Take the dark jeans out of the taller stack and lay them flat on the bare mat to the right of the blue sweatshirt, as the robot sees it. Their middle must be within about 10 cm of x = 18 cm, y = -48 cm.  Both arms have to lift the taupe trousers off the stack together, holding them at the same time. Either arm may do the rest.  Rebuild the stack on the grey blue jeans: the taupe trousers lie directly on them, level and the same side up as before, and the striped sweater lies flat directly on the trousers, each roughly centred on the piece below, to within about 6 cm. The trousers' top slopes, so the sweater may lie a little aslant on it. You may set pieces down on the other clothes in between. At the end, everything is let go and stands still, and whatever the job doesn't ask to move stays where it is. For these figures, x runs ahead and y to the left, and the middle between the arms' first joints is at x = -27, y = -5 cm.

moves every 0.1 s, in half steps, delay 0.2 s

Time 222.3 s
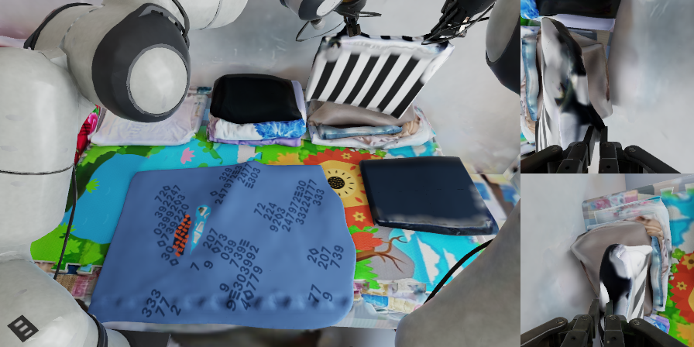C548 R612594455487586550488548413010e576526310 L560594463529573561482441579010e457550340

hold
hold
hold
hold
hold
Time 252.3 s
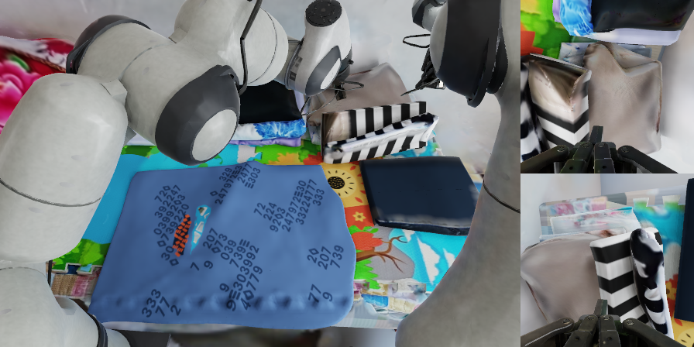C548 R615631453491592537497537407000e572534324 L559636457530580552483451585000e470556334

R496504498 L500504498
R496500498
R494498497
R492496497
R492496499
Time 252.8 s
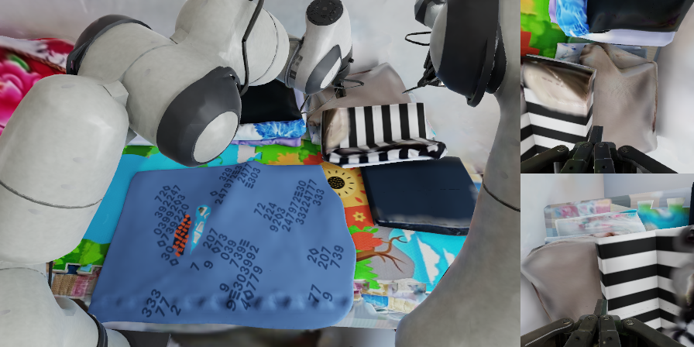C548 R616630454492592538497538408000e572534325 L559636457529580553482450585000e471556333

R492496499
R492496499
R492496497
R496496498
R498494496
R498494496
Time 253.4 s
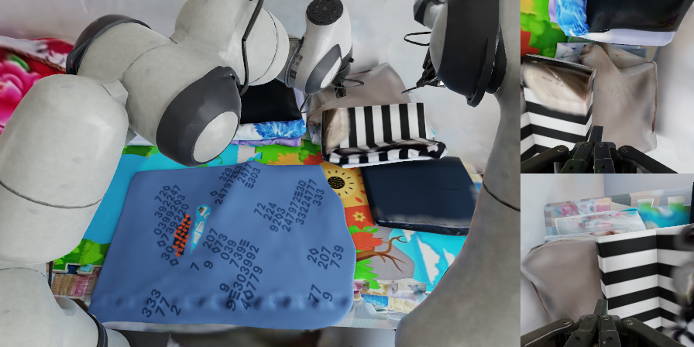C548 R615630454491592538497538408000e572534325 L559636457530580553482450585000e471556333

R498494496
R498494496
R498496496
R499496494
R499498494
R499500494
R499502494
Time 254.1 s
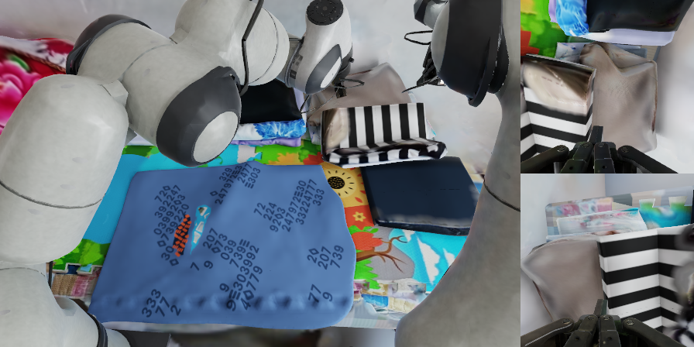C548 R615630454491592538497538408000e572534324 L559636457530580553482450585000e471556333

R497504494
R497504494
R497504494 L500500498502504502500
R497504492 L500502496504508504500
R498504486502498502514 L499502492509514511514
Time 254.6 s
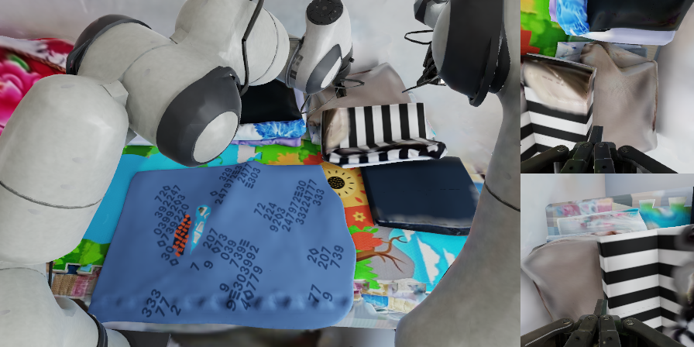C548 R615629454492592538497538408000e573534324 L559636457530580553483450585000e471556333

R498502484504496502500 L499502488512522515500
R498502480506494503505 L496502479516530520506
R498500478508492503493 L491504475519534524494
R500500478510490501500 L485504470521538528500
R498500480512490501500 L482504466523540531500
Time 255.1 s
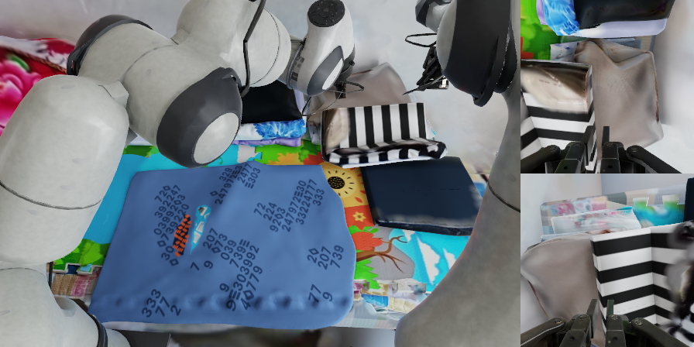C548 R615631451490592537497537407010e573533322 L561635456531578554497444583010e471555333

R498500482514490504506 L482502464523542531506
R496500481514490504506 L482502462523542531506
R498500482514490504509 L482502460523542531510
R498500482514492504500 L482502460523542531500
R498498484513492505506 L484502458521542530507
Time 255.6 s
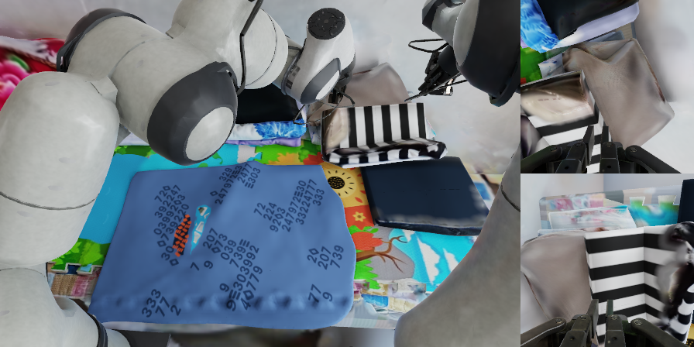C548 R615631446488591539501540408013e575530318 L560635453532576557527435571012e470553331

R500498484513492505500 L484502458521542530500
R500498484516492504506 L484502458521542530506
R502498484516492504500 L484502460523542531500
R502500482514494504507 L484504458523542531506
R502500482514494504500 L486504458521542530500
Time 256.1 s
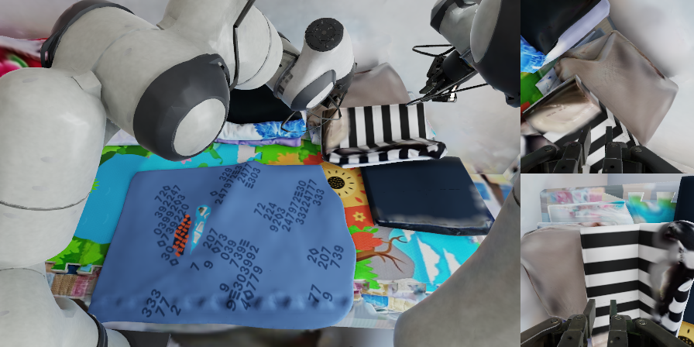C548 R614632442483589542504544410021e576528314 L560635449533573559556434551021e468549329

R502502482516496504507 L486506458520540534507
R502504482516496502500 L488506459520538536505
R504506480516496502508 L490508459518536538509
R504506480516498502500 L492508461518534540505
R504506480516498502508 L490512463517532544509
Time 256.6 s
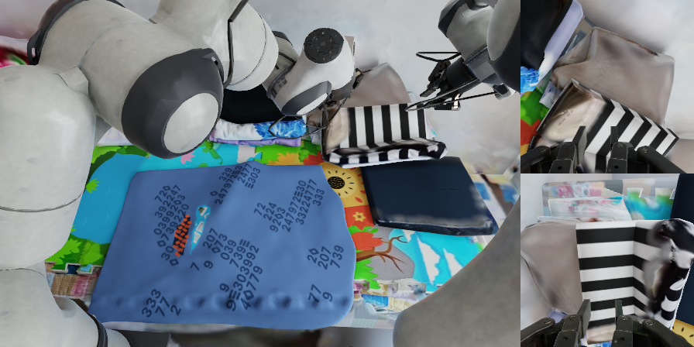C548 R614633437480587546507548412030e577527311 L560636444534572560578442525030e467547327

R506506481516500500505 L488512464519532544505
R506506481516500500508 L488510464519532546509
R506506481516500500505 L488510464519532546500
R506506479516500502509 L486510466519530546509
R508506479516500500505 L485508468519530544500
